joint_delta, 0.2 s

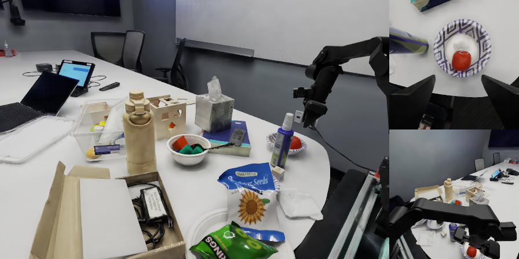R joints -43 122 107 -77 -12 -66, 317 -252 132, 12 17 -98, 38 -92 -11, 73. Camera 77 581 445, 63 -65 -43, -70 -71 4

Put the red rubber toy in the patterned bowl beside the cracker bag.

R496530509522502479500
